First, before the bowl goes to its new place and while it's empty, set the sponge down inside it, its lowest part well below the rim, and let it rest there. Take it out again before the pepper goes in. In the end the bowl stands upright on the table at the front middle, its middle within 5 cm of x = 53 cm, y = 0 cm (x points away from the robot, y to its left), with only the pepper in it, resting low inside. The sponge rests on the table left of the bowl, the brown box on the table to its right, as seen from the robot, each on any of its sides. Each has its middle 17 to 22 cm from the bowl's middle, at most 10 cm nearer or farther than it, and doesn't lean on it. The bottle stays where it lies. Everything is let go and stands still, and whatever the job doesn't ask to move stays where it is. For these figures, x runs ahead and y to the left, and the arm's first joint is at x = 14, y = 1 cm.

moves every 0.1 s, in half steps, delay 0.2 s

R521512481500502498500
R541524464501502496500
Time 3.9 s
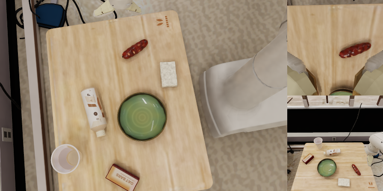C578 R474715373483598502597517517147e569613400

R533518471
R533518471500500498492
R543524463499502496492
R550528456499502496495
R533518471
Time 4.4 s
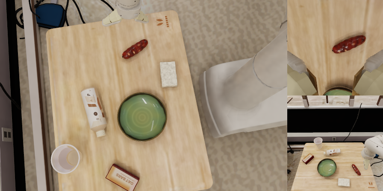C578 R482720366486599502598514515141e570612399

R535518472501500496494
R543524463501502496494
R548528455501500496500
R534518467
R534520467501500496495
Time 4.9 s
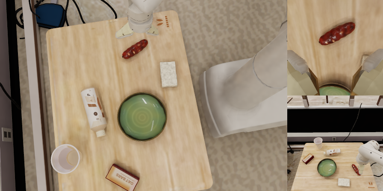C578 R493727357489599502599510512133e570611399

R543524461501502496495
R549528452499500496500
R532520467
R532520469500500498495
R545528461501502496495
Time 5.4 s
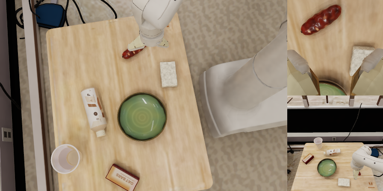C578 R503733348493600502599507511129e569611397

R551530452499500494500
R534522465
R534522467501500496495
R539526464501500496495
R537528462
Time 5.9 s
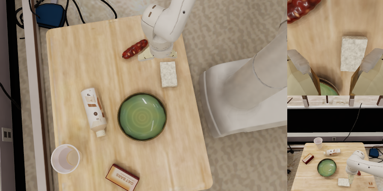C578 R513739339496600502600503509123e566612396

R531522471500500498500
R519512483
R512512488
R512518488498500498500
R513518486
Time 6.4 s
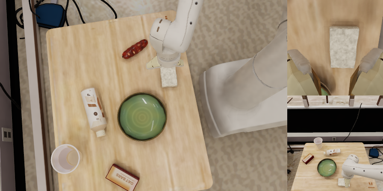C578 R520744333498600503600502508120e561614394

R510514490
R508512491
R508510491
R508508491
R508508491500500498500
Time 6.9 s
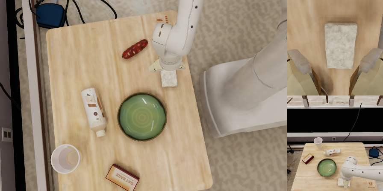C578 R523747331499600502600501507120e559616394

R508510491
R505508495
R503504496
hold
hold
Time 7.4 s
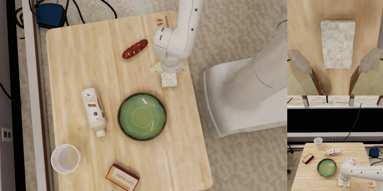C578 R524749330500600502600500507120e556617393

hold
R507528497
R513552496500498500500
R513556498
R506546501
R504526501500498498460
R504510501500500498460
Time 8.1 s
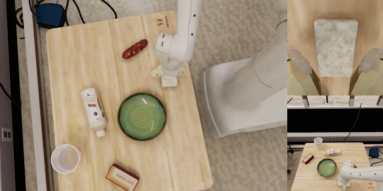C578 R525758329500600502600500508120e551622393

R500500502500500500460
R500500502500500500464
R500500502500500500477
R500500502500500500488
R500500502500500500488
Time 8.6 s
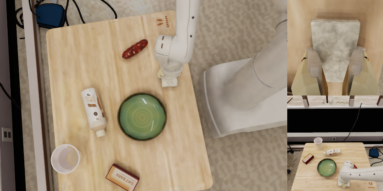C578 R525760329500600502600500509063e550623393

R500500502500500500488
R500472502
R500444500
R494424499
R494420499
R494450499
R496482499
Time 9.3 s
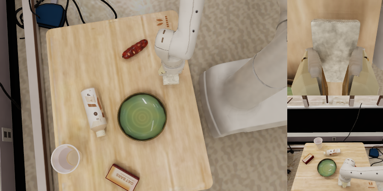C578 R526749329501600502600499509063e556618393

hold
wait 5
R486492475500488500490
R470484450500476500490
R477488456498482500490
R479496456498482500490
